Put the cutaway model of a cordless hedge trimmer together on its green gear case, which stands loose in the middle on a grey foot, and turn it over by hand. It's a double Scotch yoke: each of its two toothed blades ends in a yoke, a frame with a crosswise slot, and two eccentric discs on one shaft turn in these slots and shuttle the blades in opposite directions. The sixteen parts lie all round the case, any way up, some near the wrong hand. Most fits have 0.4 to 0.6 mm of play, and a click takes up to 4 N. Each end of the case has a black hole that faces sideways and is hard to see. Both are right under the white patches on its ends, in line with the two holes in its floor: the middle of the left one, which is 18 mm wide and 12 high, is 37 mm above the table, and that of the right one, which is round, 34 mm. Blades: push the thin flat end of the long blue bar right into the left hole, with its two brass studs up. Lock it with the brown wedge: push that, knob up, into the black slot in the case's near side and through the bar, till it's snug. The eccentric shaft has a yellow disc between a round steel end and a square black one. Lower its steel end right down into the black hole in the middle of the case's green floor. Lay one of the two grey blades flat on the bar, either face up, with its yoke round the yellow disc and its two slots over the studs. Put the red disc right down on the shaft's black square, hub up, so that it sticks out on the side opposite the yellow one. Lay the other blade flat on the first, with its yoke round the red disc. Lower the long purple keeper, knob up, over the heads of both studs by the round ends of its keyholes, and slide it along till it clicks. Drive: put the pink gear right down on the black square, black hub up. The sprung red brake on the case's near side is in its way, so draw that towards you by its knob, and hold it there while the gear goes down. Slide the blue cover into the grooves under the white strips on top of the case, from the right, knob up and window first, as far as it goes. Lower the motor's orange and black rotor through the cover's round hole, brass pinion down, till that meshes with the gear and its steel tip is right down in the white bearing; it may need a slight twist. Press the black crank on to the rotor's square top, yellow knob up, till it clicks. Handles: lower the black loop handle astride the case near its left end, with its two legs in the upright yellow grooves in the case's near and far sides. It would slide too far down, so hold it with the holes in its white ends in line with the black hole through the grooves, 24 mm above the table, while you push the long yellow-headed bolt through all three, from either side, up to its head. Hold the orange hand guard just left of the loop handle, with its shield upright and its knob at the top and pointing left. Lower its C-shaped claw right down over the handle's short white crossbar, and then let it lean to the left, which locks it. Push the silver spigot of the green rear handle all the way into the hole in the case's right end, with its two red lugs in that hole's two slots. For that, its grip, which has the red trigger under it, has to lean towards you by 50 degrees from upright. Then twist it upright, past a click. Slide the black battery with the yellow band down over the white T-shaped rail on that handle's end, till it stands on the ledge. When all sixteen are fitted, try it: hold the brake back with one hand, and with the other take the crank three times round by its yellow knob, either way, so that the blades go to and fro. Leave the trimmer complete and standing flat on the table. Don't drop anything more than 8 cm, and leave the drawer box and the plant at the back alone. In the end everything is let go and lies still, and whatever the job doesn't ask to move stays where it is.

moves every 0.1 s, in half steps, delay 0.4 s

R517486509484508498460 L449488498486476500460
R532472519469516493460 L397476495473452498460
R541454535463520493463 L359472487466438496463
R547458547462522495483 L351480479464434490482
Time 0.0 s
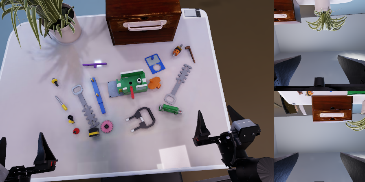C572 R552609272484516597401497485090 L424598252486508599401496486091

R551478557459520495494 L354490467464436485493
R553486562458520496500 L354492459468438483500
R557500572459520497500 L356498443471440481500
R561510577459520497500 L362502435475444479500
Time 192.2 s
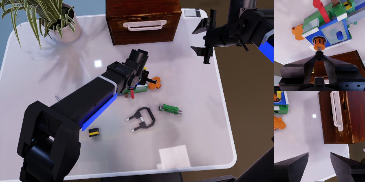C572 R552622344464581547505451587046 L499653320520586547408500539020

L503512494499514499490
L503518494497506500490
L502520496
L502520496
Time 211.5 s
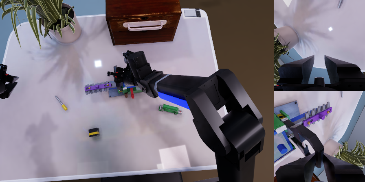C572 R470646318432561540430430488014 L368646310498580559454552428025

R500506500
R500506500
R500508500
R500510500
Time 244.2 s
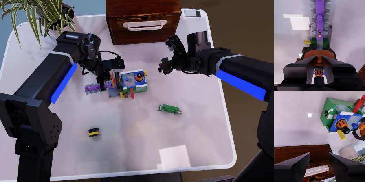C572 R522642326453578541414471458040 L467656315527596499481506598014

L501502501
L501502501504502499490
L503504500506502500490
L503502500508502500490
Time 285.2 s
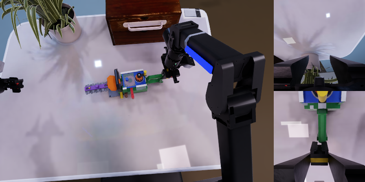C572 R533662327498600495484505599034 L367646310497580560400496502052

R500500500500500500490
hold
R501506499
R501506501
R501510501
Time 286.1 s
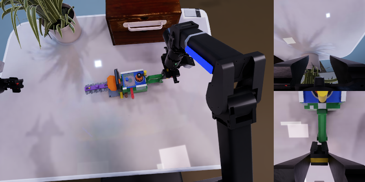C572 R532662326497600495484505599034 L367646310497580560400496502052

R510526507504496493490
R511530509505496490490
R512532510505498490490
R512536510505498490490
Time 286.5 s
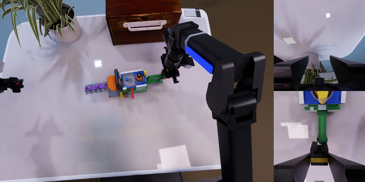C572 R532662326496600495484504599034 L367646310497580560400496502052

R500500500500500500490
hold
R501506499
R501506501
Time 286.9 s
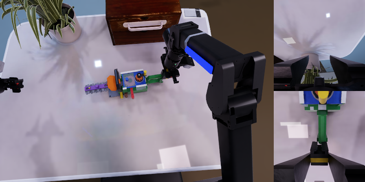C572 R532662326497600495484504599034 L367646310497580560400496502052

R504506502
R503506500
R504510502
R505512506502498496490
R507514507
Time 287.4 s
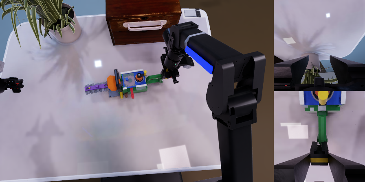C572 R532662326496600495484504599034 L367646310497580560400496502052

R508516509503498494490
R510520510504498493490
R511522512503498492490
R512526513505498490490
R514528515506498489490
R500500500500500500490
hold
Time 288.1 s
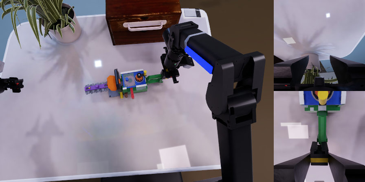C572 R532662326496600495483505599034 L367646310497580560400496502052

hold
R501504501
R504508502501500499490
R506512503
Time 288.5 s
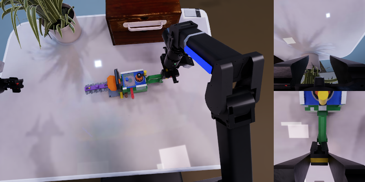C572 R532662326497600494483505598034 L367646310497580560400496502052

R506514503502500496490
R507518504503498494490
R510520505503498494490
R510524505504498493490
R511526506504500493490
R514530506505500490490
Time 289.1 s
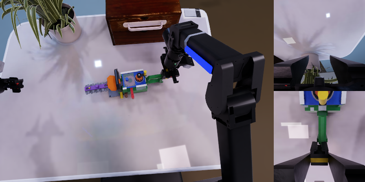C572 R532662326496600495483505598034 L367646310497580560400496502052

R500500500500500500490
hold
R501504499
R500504500
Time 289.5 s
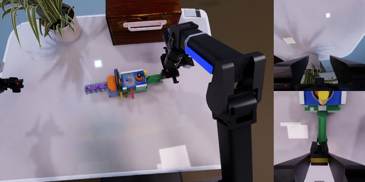C572 R532662326496600495483504599034 L367646310497580560400496502052

R501508501
R503512503500500497490
R504514507
R505516509502500496490
R507518510503500494490
R508522512504500493490
R510524513504498493490
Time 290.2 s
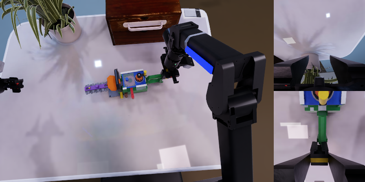C572 R532662326496600495483504598034 L367646310497580560400496502052

R509526516506498492490
R511530517507500490490
R514532520507500490490
R500500500500500500490
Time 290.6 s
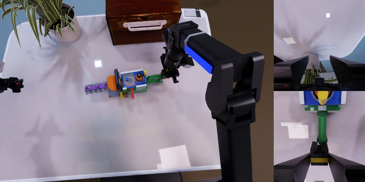C572 R532662327496600494483505598034 L367646310497580560400496502052

hold
R500504500
R501506501
R501506501
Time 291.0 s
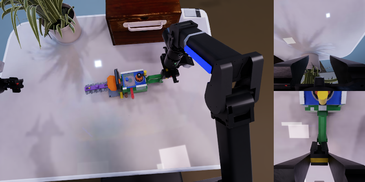C572 R532662327497600494483506598034 L367646310497580560400496502052

R501500501
R501494501
R507496504502500496490
R513496507503500494490
R517496509504500493490
R519500512507500490490
R524504513507500487490
R524504513507500487490
R524508513506500489490
R524514513506500489490
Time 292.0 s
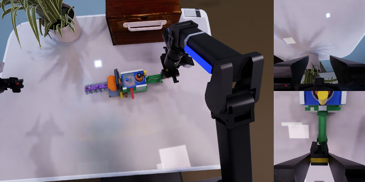C572 R532662327496600494483505598034 L367646310497580560400496502052

R522516512506500489490
R522520512506500489490
R521526513506500489490
R521530513506502489490
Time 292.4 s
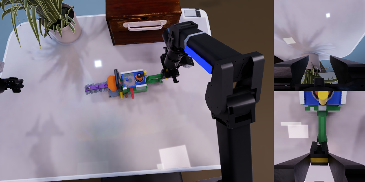C572 R532662327496600495483505598034 L367646310497580560400496502052

R518534513506502489490
R500500500500500500490
hold
R501504499
R500506500
R500500500
R500494500
R500490500
R500486500
R504484502
R507482504502500496490
R514482509503500494490
R519486512506500492490
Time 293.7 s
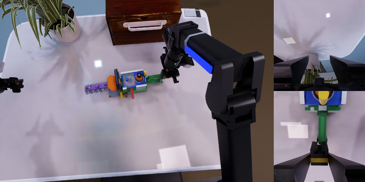C572 R532662326496600494482505598034 L367646310497580560400496502052

R519486512506500492490
R518490513506500492490
R518494513506500495490
R514498512506500495490
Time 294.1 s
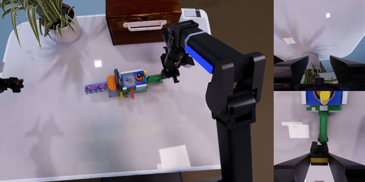C572 R532661326497600494482506598034 L367646310497580560400496502052

R512504510504500496490
R510500507
R507498507
R507498504
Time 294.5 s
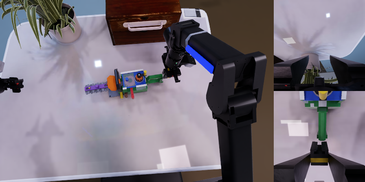C572 R534661327499600495483504598034 L367646310497580560400496502052

R507498504
R508496506
R508496506
R507496504
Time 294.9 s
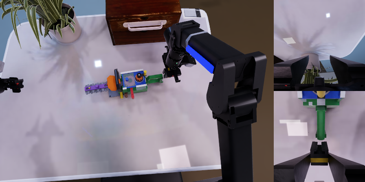C572 R534662328500600496483504598034 L367646310497580560400496502052

R504496504
R503496503
R501498501
hold
hold
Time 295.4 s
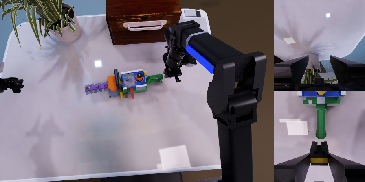C572 R535662328501600496483504598034 L367646310497580560400496502052

hold
R497506500
R497512500
R494518500
R494522497
R495524494
R493522496
R494518497
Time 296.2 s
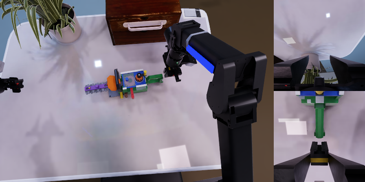C572 R535662329501600498483502598034 L367646310497580560400496502052

R496512496
R496508496
R496506496
R496506496
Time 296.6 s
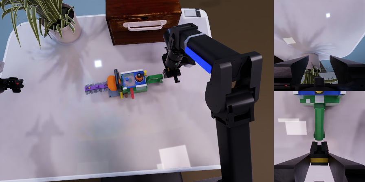C572 R534665329501600497482503598034 L367646310497580560400496502052

R496506496
R497504497
R500504497
hold
hold
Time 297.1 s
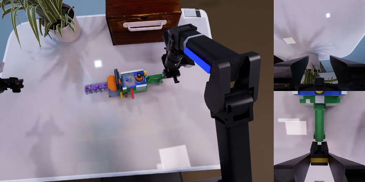C572 R534665328501600497482503598034 L367646310497580560400496502052

hold
hold
R496500501
R493502501
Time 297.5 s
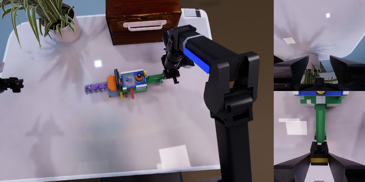C572 R534666328501600497482503598034 L367646310497580560400496502052

R490502501
R492502500
R494504500
R494506500
R494508500
R494508500
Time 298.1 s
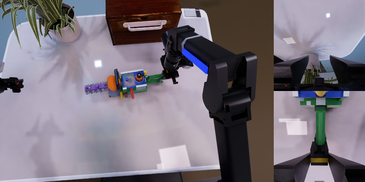C572 R533667328502600497483503598034 L367646310497580560400496502052

R494508500
R496508498
R494506500
R494508500
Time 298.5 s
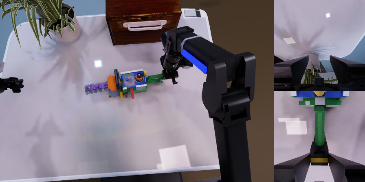C572 R533668328502600497483503598034 L367646310497580560400496502052

R496512498
R496514498
R496514498
R496516498
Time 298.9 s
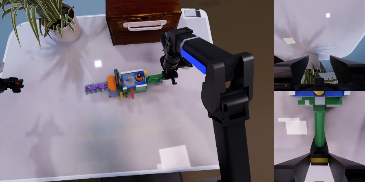C572 R533669328502600497483503598034 L367646310497580560400496502052

R497516500
R497514500
R497514500
R497514500
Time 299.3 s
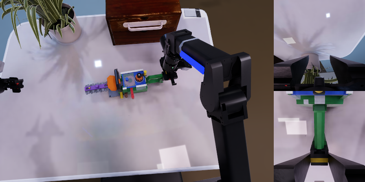C572 R533672328502600497483503598034 L367646310497580560400496502052

R497514500
R497514500
R497514500
R499514501
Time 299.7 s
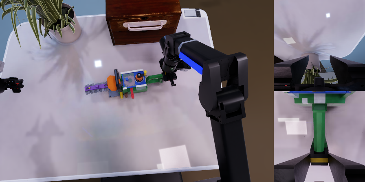C572 R533674328502600497483503598034 L367646310497580560400496502052

R500514497500500500490
R502514496
R502510496
R502506496
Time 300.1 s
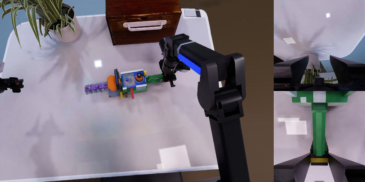C572 R533677328502600497483503598034 L367646310497580560400496502052

R502504496
R502504496
R502504496
R502504496
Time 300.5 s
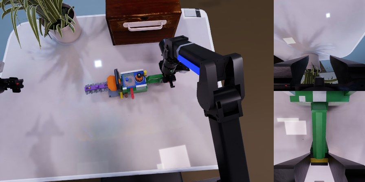C572 R533678328502600498483502598034 L367646310497580560400496502052

R502504496
R502504496
R502504496
R500502497499500499517 L500500500500500500483
R500500500500500500517 L500500500500500500483
R500482500500500500513 L552496506503506500490
R498460504 L606492513507514502500
R489430505503504503500 L645486514513520502500
